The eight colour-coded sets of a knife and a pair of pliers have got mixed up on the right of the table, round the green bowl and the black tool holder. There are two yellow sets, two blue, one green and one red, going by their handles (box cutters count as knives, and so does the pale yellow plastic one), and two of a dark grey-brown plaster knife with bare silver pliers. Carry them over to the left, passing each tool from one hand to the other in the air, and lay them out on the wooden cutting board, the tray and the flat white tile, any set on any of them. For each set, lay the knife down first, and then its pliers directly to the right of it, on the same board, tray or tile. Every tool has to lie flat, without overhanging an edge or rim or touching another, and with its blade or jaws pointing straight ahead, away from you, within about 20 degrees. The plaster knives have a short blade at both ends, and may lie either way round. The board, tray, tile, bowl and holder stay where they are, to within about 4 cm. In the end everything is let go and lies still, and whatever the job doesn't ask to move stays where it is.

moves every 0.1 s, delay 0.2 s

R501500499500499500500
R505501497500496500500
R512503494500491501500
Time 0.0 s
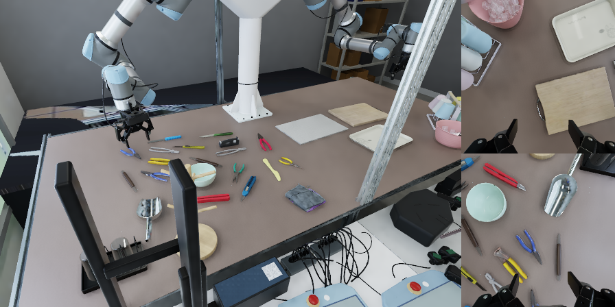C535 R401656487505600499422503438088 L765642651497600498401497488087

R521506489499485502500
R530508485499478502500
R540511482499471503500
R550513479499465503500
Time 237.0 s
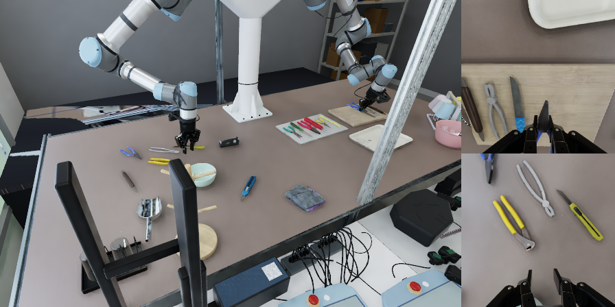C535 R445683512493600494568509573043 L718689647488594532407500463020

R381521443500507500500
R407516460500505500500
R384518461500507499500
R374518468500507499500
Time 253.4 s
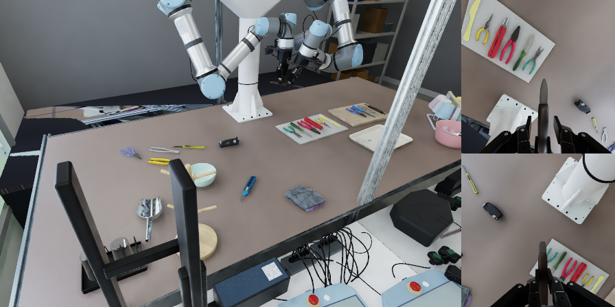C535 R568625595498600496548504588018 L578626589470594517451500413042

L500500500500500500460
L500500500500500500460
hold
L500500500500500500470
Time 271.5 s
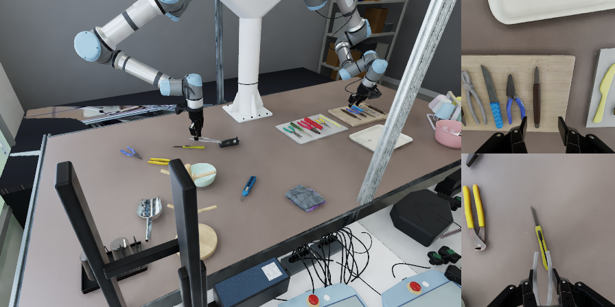C535 R459683549500600500530500595038 L700680643488594531407500462058

R580449516500505500490
R567451515500504500490
R553458513500503500490
R538468510
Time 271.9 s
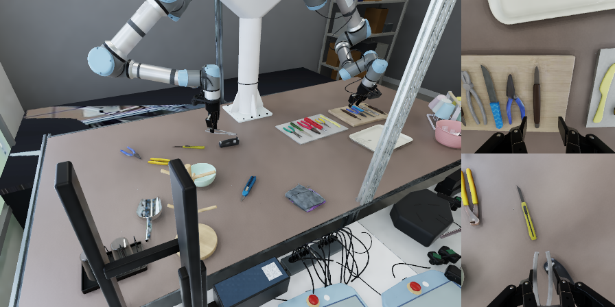C535 R479672552500600500534500594038 L700680643488594531407500462058

R524479507
R515487504
R508493502
R505496501
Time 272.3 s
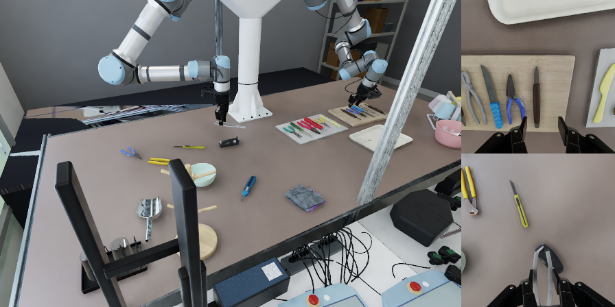C535 R489664554500600500536500593038 L700680643488594531407500462058

R503498501
R502499501
R502499500
hold
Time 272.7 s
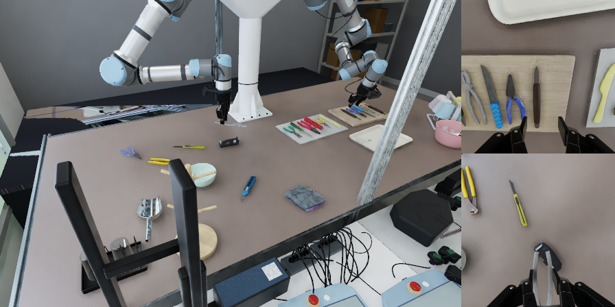C535 R491663555500600500536500593038 L700680643488594531407500462058

hold
R507500502
R521502506500501499490
R542504514500502500490
R567505525500504500490
R591503538500505500490
R612496552499506500490
R591495545499505500490
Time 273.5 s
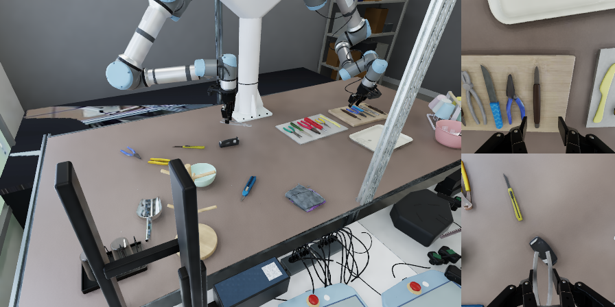C535 R499663557500600500537500593038 L700680643488594531407500462058

R600487555499505500490
R604477565500506500490
R583479554500505500490
R588470563500505500490
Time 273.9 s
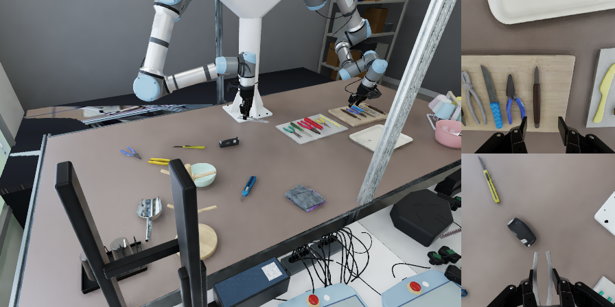C535 R524662568500600500542500591038 L700680643488594531407500462058

R586462568500505500490
R584456571500505500490
R576454567500505500490
R558461554500504500490
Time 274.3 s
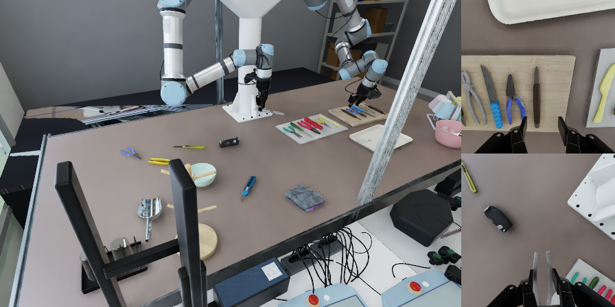C535 R545656582500600500546500589038 L700680643488594531407500462058

R538472537
R522483523
R512491513
R506496507
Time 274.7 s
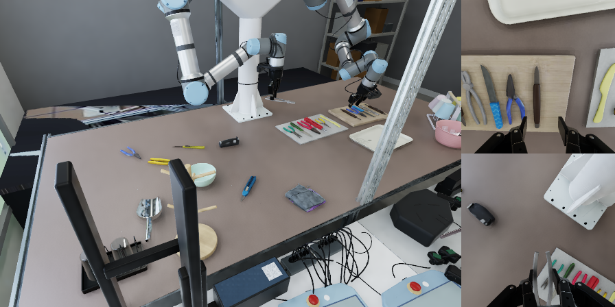C535 R560646596500600500549500587038 L700680643488594531407500462058

R503499503
hold
hold
R499501499
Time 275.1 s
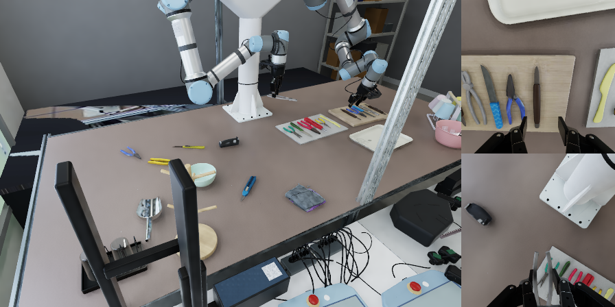C535 R563644598500600500549500587038 L700680643488594531407500462058

R499502499
R499502499 L497499497
R499502499 L487497487500498500500
R499501499 L472494472500495499500
R499501499 L453490455499492499500
R499501499 L432484438498489498500
R499501499 L411477424498485498500
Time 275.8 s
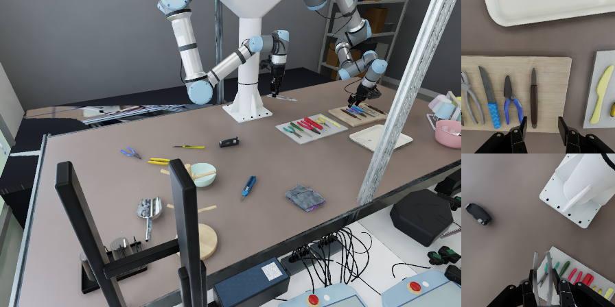C535 R563644598500600500549500587038 L697680640487594531408501461058

R499501499 L391469415497483498500
R499501499 L410473433498486499500
L398466431498484499500
L385459431498482499500
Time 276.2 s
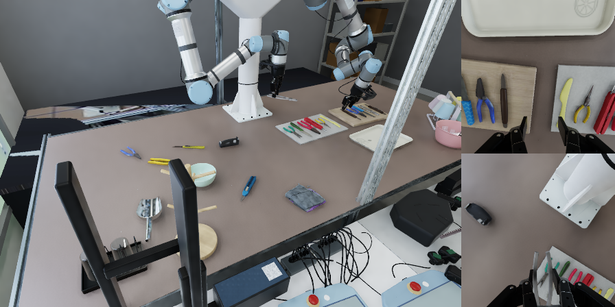C535 R563644598500600500549500587038 L678675623486595528413502451058

L406465446499486500500
L390456445499484500500
L378448447499482501500
L400457459499485501500
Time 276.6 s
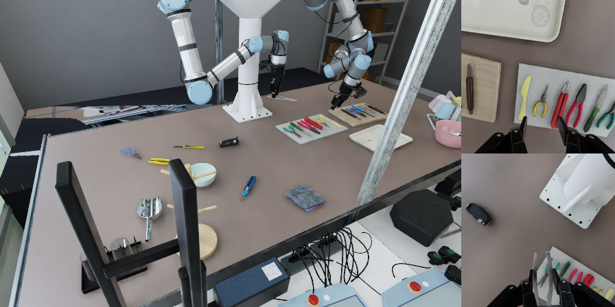C535 R563645598500600500549500587038 L654667608483596524420502440058

L388448461500483501500
L381441465500482502500
L405451474500486502500
L398444477501485502500
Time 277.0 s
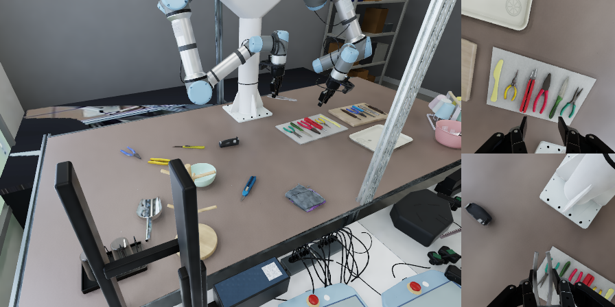C535 R563645598500600500549500587038 L628656597480596521429501429058

L398441483501485503500
L397437486502484503500
L402438491502485503500
L417445495502487503500
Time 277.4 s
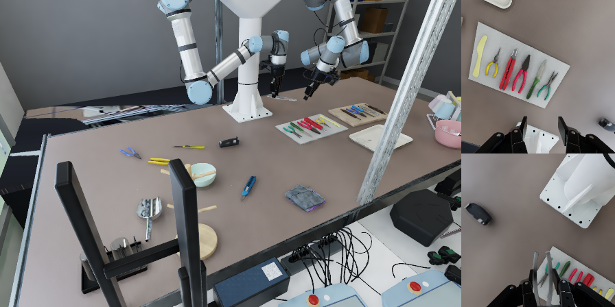C535 R563645598500600500549500587038 L603643591476595519439500421058

L437458498501490503500
L459472500501493502500
L476483500501496501500
L487491500
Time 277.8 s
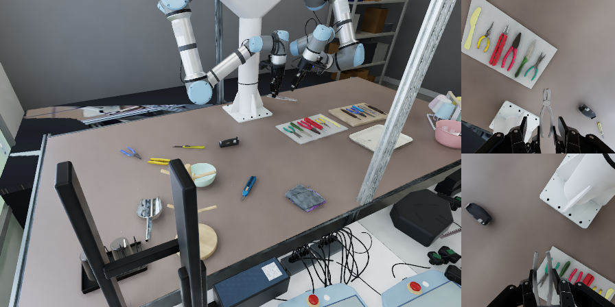C535 R563644598500600500549500587038 L583630589472594517449500414058

L493495500
L496497501
L498498501
L498499501
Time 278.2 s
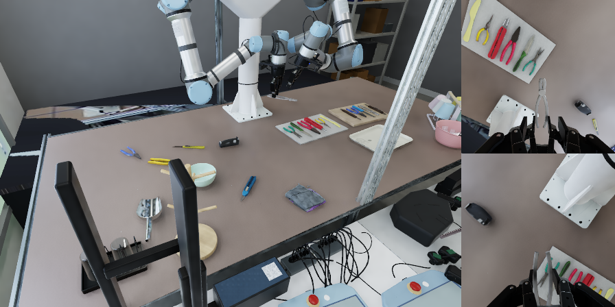C535 R563644598500600500549500587038 L579627589471594517451501413058

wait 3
R503487498
R507474496
R510461494501499500490
R513452492
R513452492
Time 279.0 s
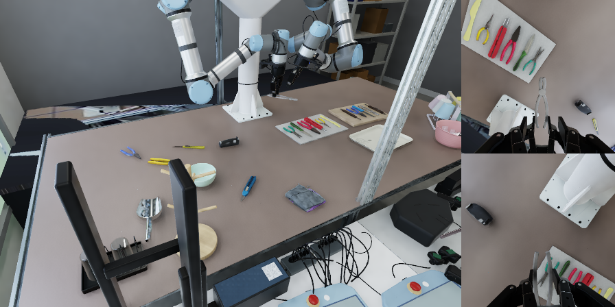C535 R563642598500600500549500587038 L578627589471594517451501413058

R513454493
R510464494
R508473496
R505483497
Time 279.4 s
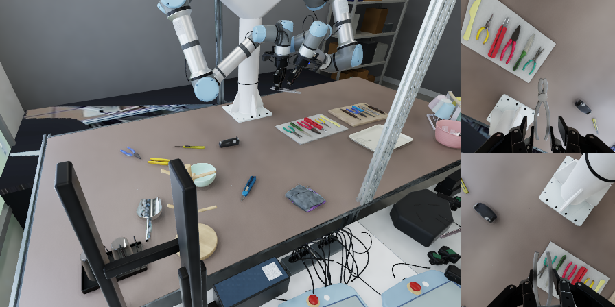C535 R566631596500600501549499587038 L578627589471594517451501413058

R503490498
R501495499
R501497499
hold
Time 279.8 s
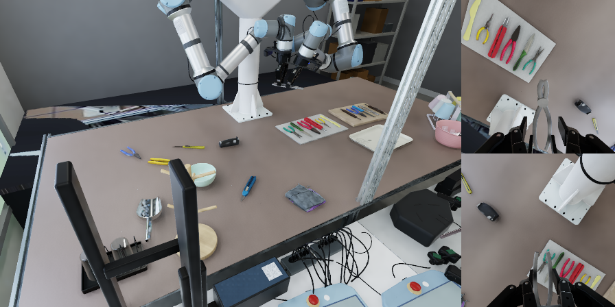C535 R568626595500600501548499587038 L578627589471594517451501413058

hold
hold
hold
L501500500500500500460
L501500500500500500460
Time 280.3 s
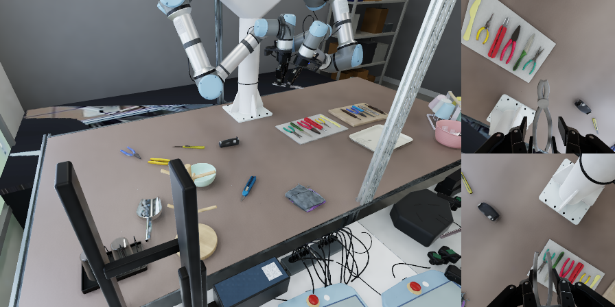C535 R568626595500600501548499587038 L578627589471594517451501413058

L501500500500500500460
hold
L501500500500500500460
L501500500500500500465
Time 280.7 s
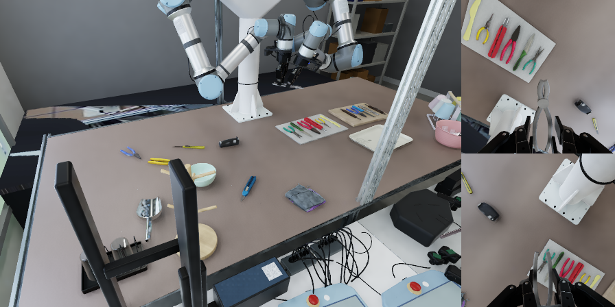C535 R568626595500600501548499587038 L578627589471594517451501413041

L501500500500500500465
R499501500500499500516 L500500500500500500465
R499501500500500500516
R499501500500500500516
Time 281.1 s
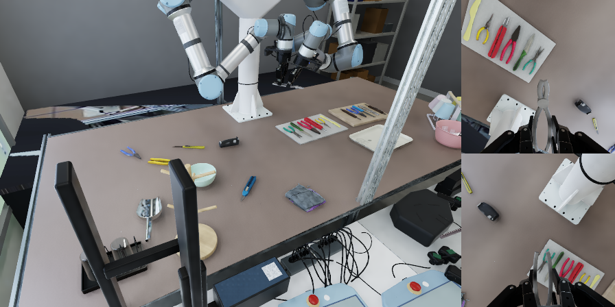C535 R568626595500600501548499588038 L578627589471594517451501413035

R499501500500500500516
R499496500500500500511
R500492500
R500482500
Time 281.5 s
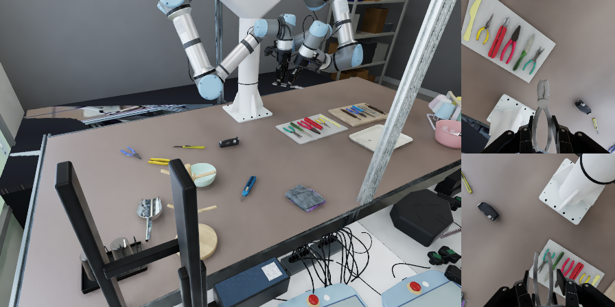C535 R568626595500600501548499588054 L578627589471594517451501413035

R500473500
R500467501500500500489
R500465501500500500489
R500473501500500500489
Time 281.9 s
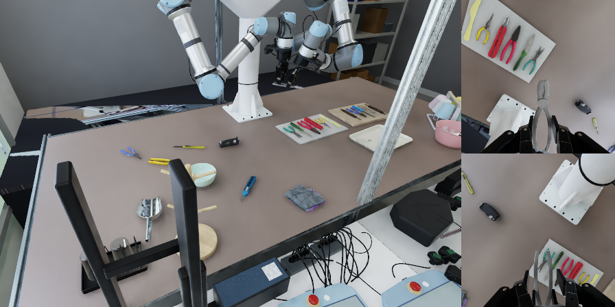C535 R568623595500600501548499588054 L578627589471594517451501413035

R500481501
R500489501
R500493501
R500497500
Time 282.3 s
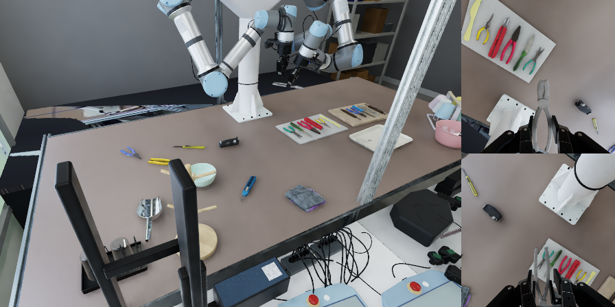C535 R568616595500600501548499588043 L578627589471594517451501413035

R500499500
hold
hold
hold
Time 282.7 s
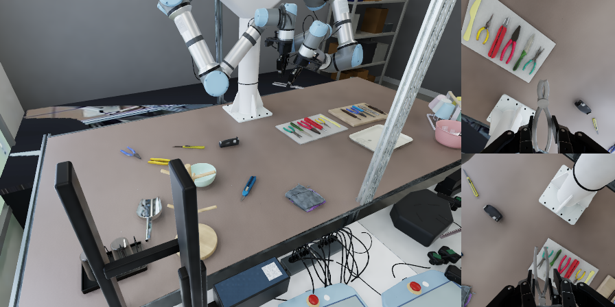C535 R568615595500600501548499588043 L578627589471594517451501413035

hold
L504504500
L515513500499503500490
R499502500 L532527501499506499490
L553544503499509499490
L576559507498513498490
L597573514498517497490
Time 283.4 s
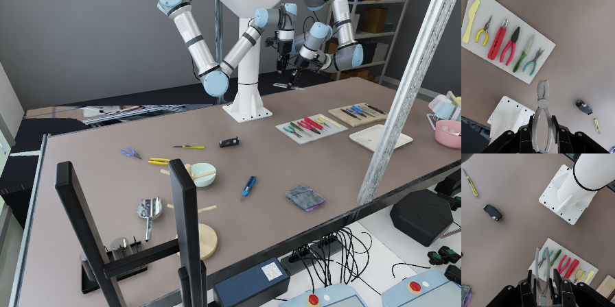C535 R568615595500600501548499588043 L580629590471594518449500414035

L582560513499514498490
L596567520499516498490
L610572530499518498490
L591558526499514498490
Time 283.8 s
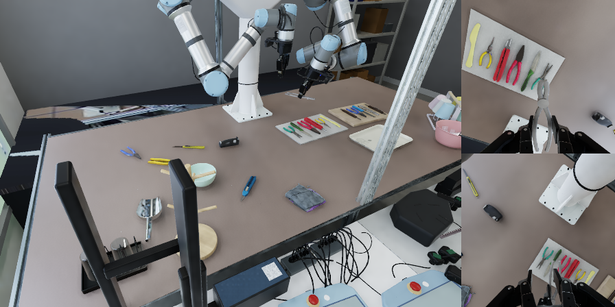C535 R568615595500600501548499588043 L599644592475595519439500421035

L607564537500517499490
L619566549500519499490
L597553541501515499490
L609556554501517500490
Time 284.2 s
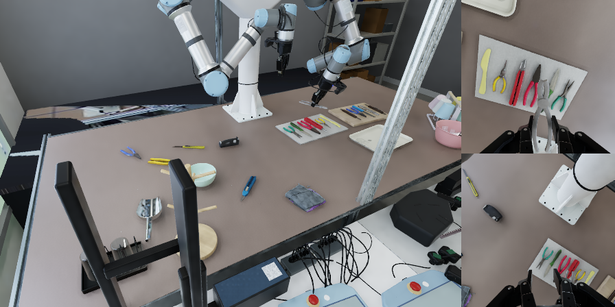C535 R568615595500600501548499588043 L623660598479595522428500430035

L616555565501519500490
L593543554501515500490
L600542564501516500490
L600539571502516501490
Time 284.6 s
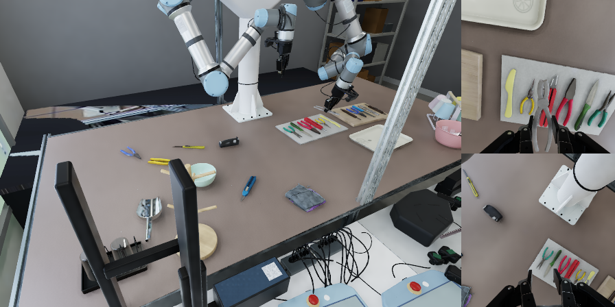C535 R568615595500600501548499588043 L648673610482595525419501441035

L579530558502512501490
L579528562502513501490
L572524561502512501490
L565520558502511501490
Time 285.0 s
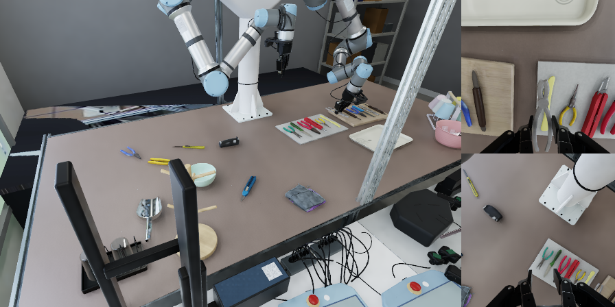C535 R568615595500600501548499588043 L671683624485595529412501452035

L552515548501509501490
L536510534501506501490
L522505521501503501490
L513503511
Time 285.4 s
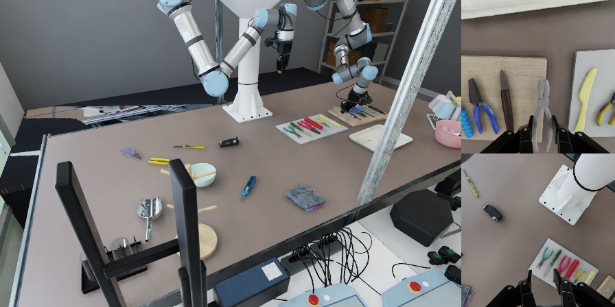C535 R568615595500600501548499588043 L686688637487594531408500461035

L507501506
L504500503
L503500502
L502500502
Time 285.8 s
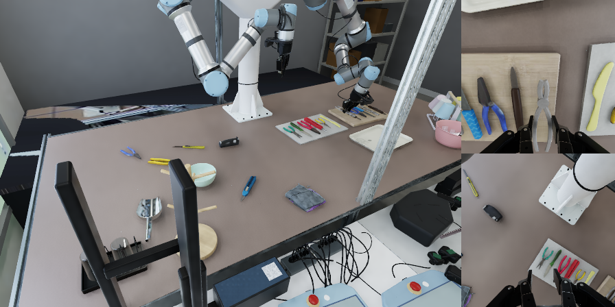C535 R568615595500600501548499588043 L690689641487594532407500463035

L502500502
L502500502
L502500501
L502500501
L502500501
L502500501
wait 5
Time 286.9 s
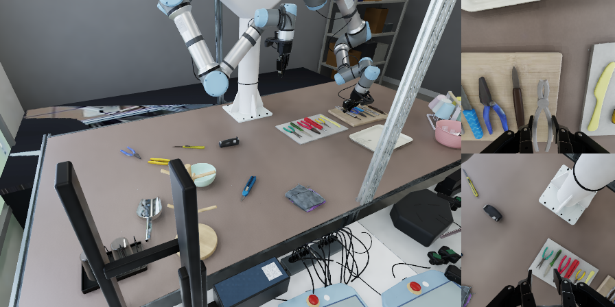C535 R568615595500600501548499588043 L690689641487594532407500463035

hold
R500501499
R499504498500502500500
R498509496500505500500
R495516493500508500500
R493523490500512500500
R490530487500516500500
R487536484500520500500
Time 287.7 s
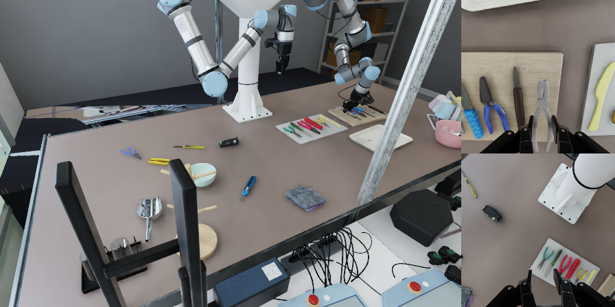C535 R567617594500600501551499586043 L690689641487594532407500463035

R484541481500524500500
R481546478500527499500
R477551476500530499500
R472555473500533499500
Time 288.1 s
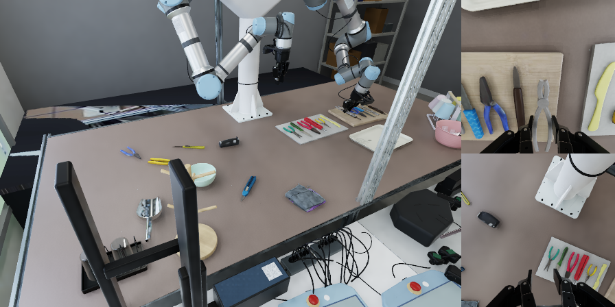C535 R565625590500600500564499577043 L690689641487594532407500463035

R467558471500535500500
R462560469500537500500
R457562468501540500500
R452562467501542500500
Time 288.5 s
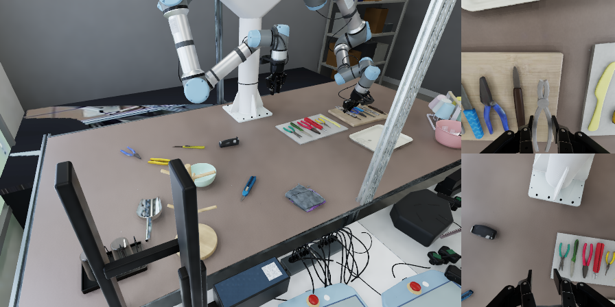C535 R559638584501600500582499557043 L690689641487594532407500463035

R447562467501543499500
R442562466500545499500
R438560466500546500500
R433558466500547500500
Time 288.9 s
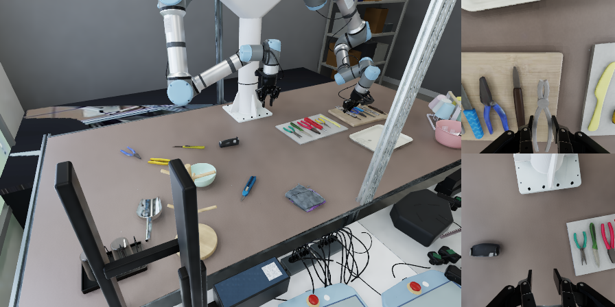C535 R548653577501600500596499527043 L690689641487594532407500463035

R429555467500548500500
R425552468501548500500
R421548469501548500500
R419544471501548500500
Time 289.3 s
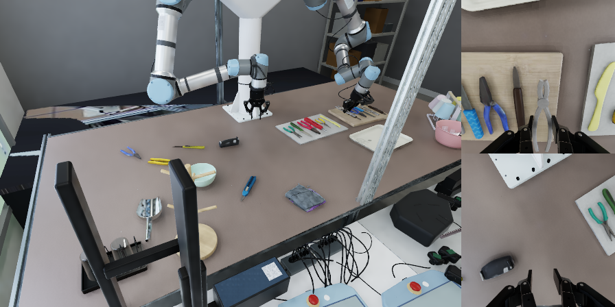C535 R532667568501600500599499488043 L690689641487594532407500463035

R417539473501548500500
R416535475500547500500
R415530477500547500500
R415525479500545500500
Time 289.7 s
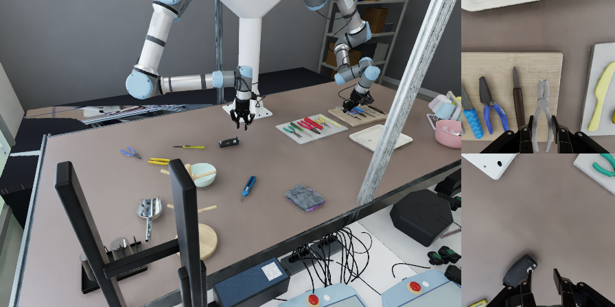C535 R513678561501600500587499450043 L690689641487594532407500463035

R417521481500544500500
R418516483501543500500
R421512485501541500500
R424509488501539500500
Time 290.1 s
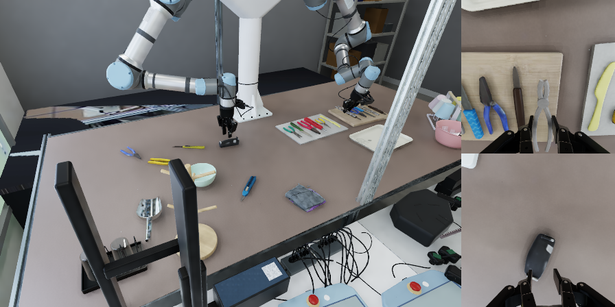C535 R493685556501600499562499421043 L690689641487594532407500463035

R428505490501537500500
R433503492500534500500
R438500494500532500500
R444499495500529500500
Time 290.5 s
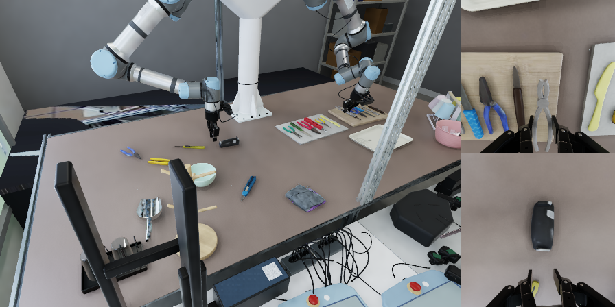C535 R475688553501600500533500405043 L690689641487594532407500463035

R450497496500526500500
R457497497500522500500
R464496498501518500500
R471497499501514500500
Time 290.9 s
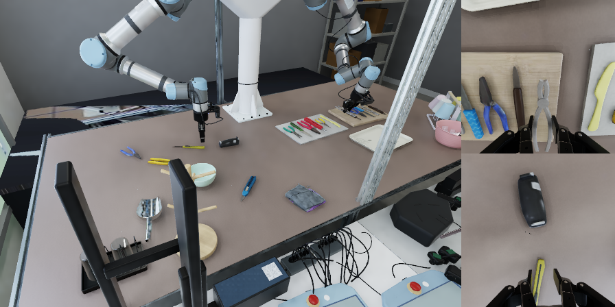C535 R461688552500600500508499400043 L690689641487594532407500463035

R480497500501510500500
R487498500500507500500
R492499500500504500500
R496499501
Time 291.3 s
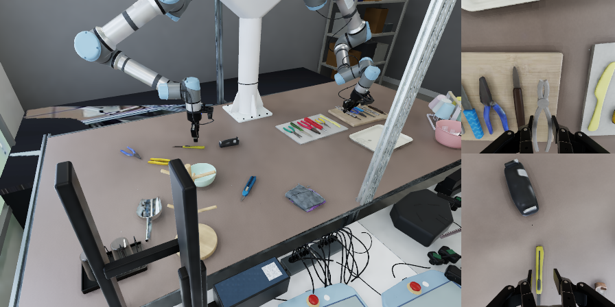C535 R453687551500600500495500400043 L690689641487594532407500463035

R498499501
hold
hold
hold
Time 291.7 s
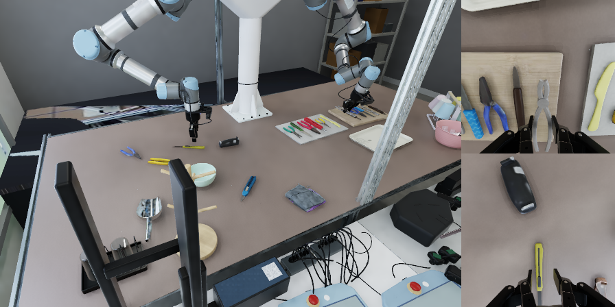C535 R452687551500600500493500400043 L690689641487594532407500463035

R500506501 L500502500
R501512502 L500504500
R501518502 L500505501
R502522502 L500507501
R503524503500501500500 L500508501
R503521502 L500507501
